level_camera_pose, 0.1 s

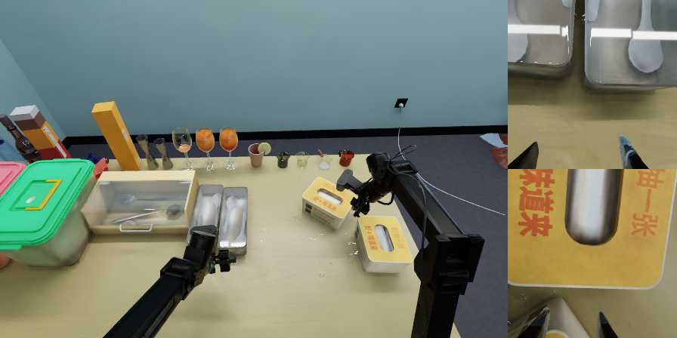R 332 729 545, -18 95 26, 63 -10 77, 30. L -144 772 377, 8 83 56, 99 -11 1, 54. Camera 859, -2 71 71, 100 2 0
R583682386482595526563490577030 L464693344508583556599489501054

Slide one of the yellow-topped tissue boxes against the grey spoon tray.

R584683386483595526563490577030 L464693344508582556599490501053
